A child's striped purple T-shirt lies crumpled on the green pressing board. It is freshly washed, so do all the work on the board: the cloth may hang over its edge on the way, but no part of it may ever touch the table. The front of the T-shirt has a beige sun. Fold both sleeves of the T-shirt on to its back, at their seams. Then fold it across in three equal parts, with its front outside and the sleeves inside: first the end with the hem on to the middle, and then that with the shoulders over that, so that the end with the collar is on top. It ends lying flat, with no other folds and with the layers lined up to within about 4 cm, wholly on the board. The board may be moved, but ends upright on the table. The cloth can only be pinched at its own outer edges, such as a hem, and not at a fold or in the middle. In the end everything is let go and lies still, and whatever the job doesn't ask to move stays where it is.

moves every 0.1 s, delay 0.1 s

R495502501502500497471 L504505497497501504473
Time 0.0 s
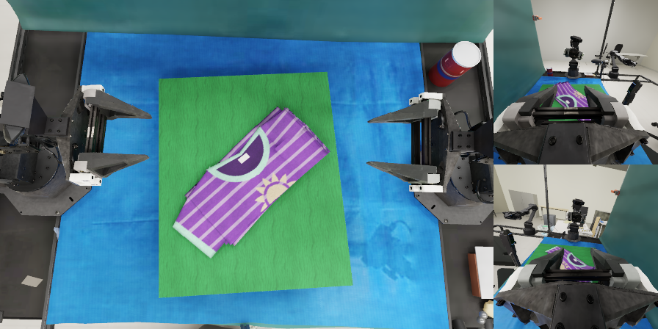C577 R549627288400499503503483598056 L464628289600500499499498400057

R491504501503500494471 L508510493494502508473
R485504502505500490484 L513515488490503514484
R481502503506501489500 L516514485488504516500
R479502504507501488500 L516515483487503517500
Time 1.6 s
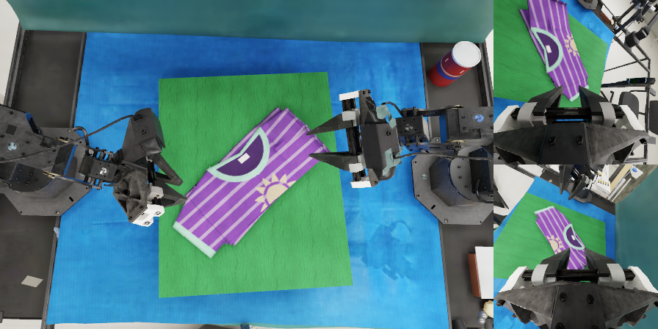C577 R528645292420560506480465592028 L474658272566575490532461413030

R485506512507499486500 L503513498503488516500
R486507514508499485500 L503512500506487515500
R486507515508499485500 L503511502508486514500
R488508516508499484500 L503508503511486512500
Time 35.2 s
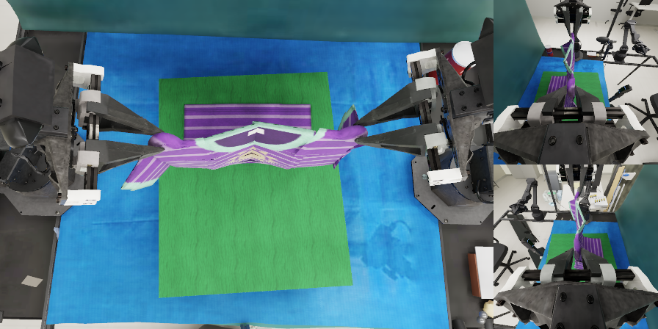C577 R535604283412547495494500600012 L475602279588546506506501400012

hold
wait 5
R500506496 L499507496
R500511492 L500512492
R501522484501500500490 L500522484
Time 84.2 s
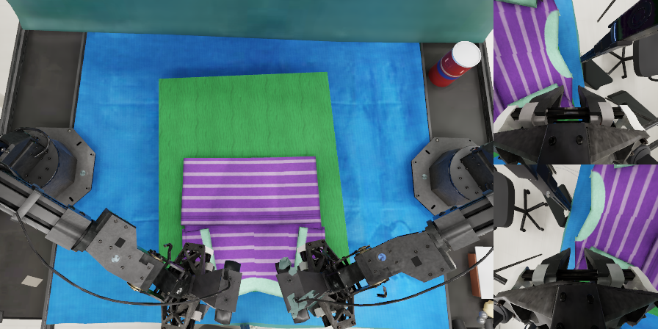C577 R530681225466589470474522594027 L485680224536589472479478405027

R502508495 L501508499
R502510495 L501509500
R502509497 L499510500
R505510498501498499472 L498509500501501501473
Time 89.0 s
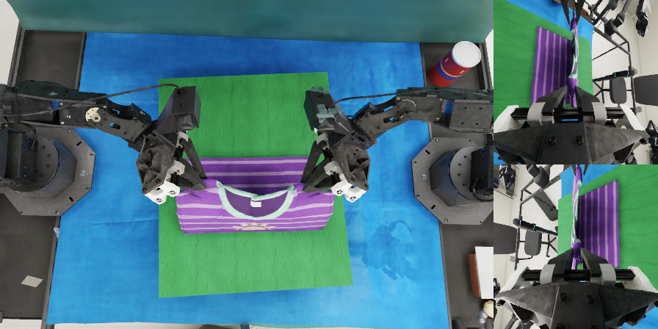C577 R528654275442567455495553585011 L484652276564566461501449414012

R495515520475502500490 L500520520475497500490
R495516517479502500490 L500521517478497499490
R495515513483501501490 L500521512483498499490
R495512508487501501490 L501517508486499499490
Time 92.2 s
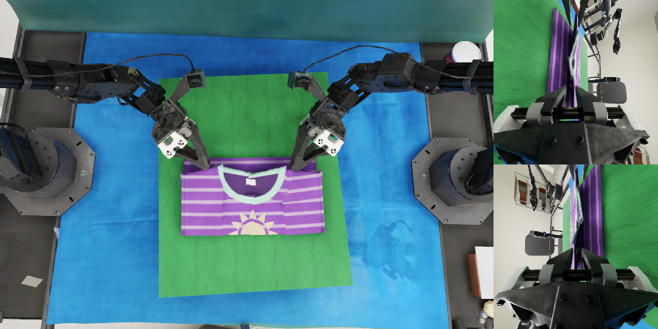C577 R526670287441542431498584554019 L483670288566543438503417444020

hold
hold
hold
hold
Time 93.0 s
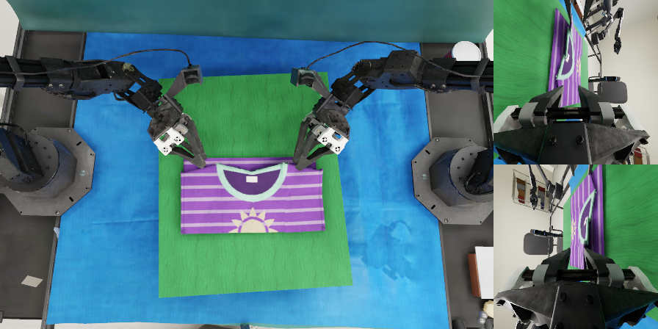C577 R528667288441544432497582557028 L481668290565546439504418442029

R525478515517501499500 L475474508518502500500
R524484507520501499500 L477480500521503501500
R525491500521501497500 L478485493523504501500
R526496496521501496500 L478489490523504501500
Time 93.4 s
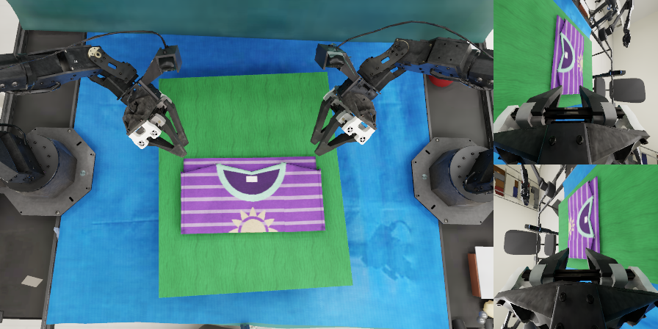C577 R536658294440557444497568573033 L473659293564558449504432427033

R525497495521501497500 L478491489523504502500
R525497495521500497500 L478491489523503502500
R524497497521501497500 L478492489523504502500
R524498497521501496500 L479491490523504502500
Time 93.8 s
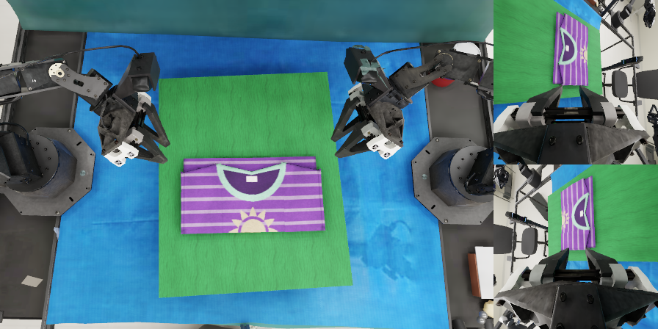C577 R544654293440571462499546589033 L465654290561571465502454411033

R524499498521501496500 L479492491523504502500
R522500498519501497500 L483491493521503501500
R515502500514501497500 L489492495516503500500
R512504501512501497500 L493492497514503499500
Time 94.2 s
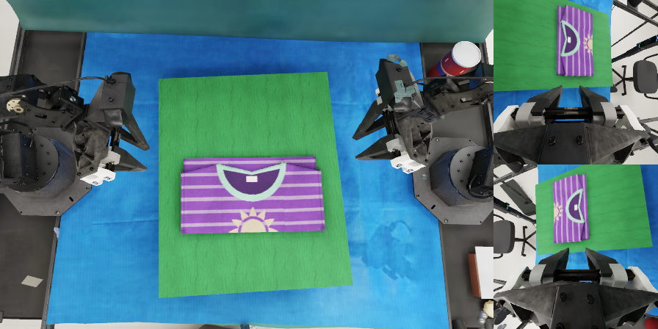C577 R552650291441578481500523597033 L457652286557580481500477403033

R511505501510501497500 L494492498512502499500
R510505500509501497500 L495492497511502499500
R508505500508501497500 L496492497509502499500
R506505501507501497500 L498492497508502499500
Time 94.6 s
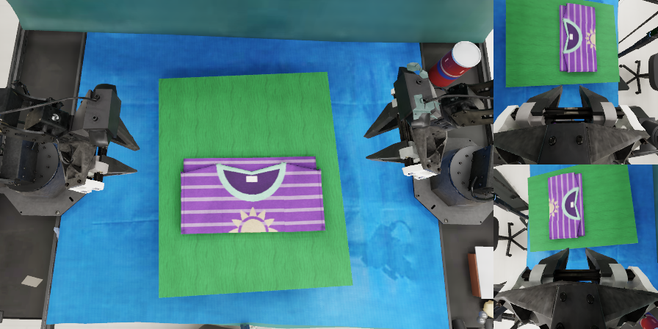C577 R556648291441580492501511599033 L453650285557582491499490401033

R506506501507501497500 L498493497508502499500
R506506501507501497500 L499493496508502499500
R505507500506500496500 L499493497507502499500
R502508501503501496500 L501494498504502499500
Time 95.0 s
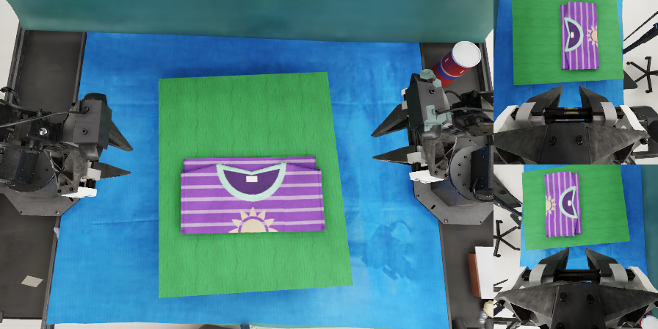C577 R559647291441581499502502600033 L451649284556583497498498400033

R501509502501501497500 L503496499
R499508501 L505496499
R498508502 L505497499
R498510502500501497500 L505497499
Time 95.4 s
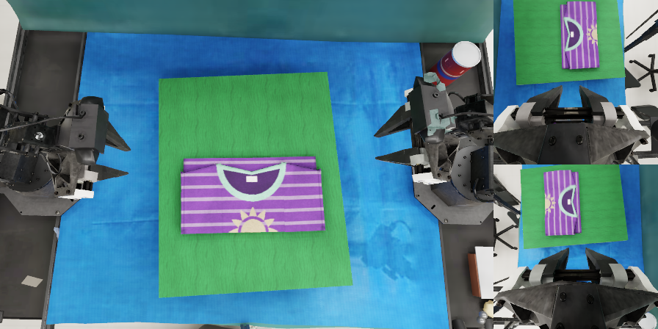C577 R560647291442581500501501600033 L450649284556583498497500400033

R498510502500501497500 L505497499
R498508502 L503498499
R499505501 L502498499
R500503500
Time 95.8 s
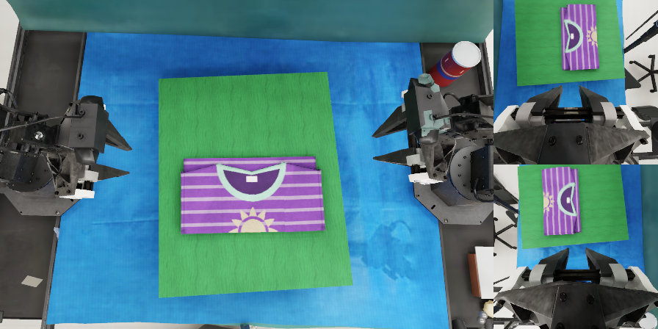C577 R559648291443582501502500600033 L451648284557582499497501400033

hold
hold
hold
hold
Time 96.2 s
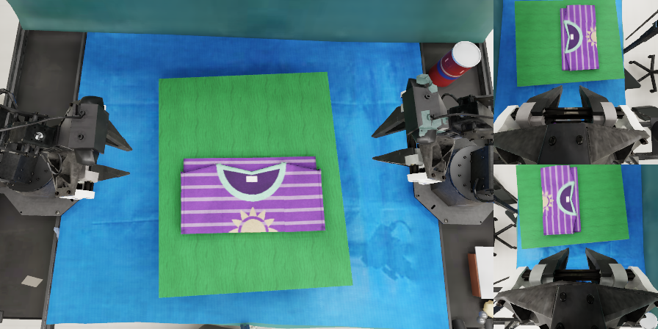C577 R559649291444583501502501600033 L451648284557582498496501400033

hold
hold
hold
hold
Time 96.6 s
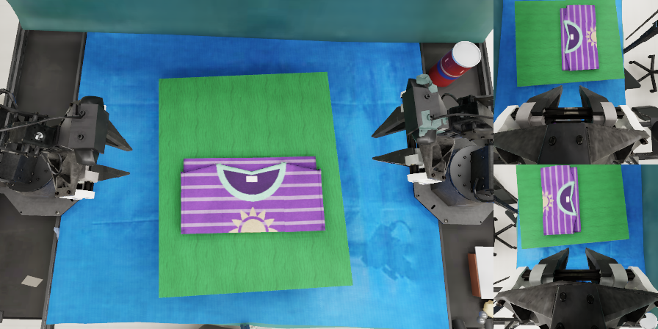C577 R559649291443582501502501600033 L451648284557582498496501400033

hold
hold
hold
hold
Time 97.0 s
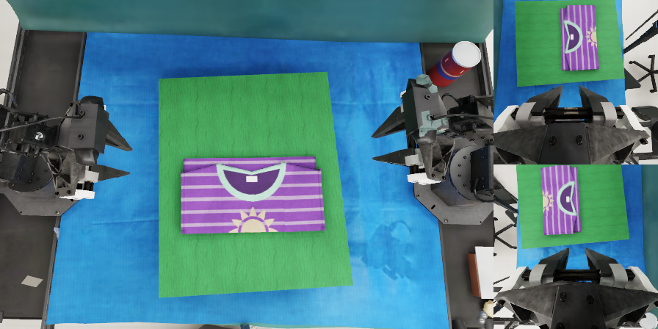C577 R559649291443582501502501600033 L451648284557582498496501400033

hold
hold
hold
hold
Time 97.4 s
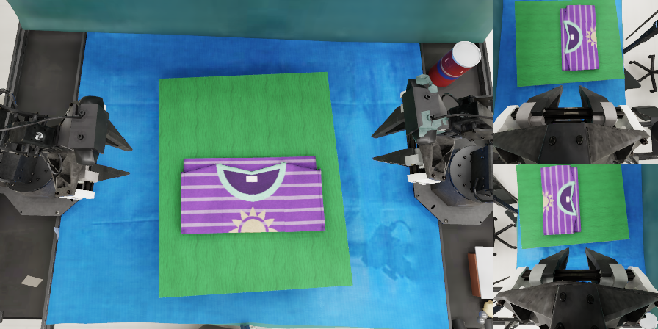C577 R559649291443582501502501600033 L451648284557582498496501400033

done
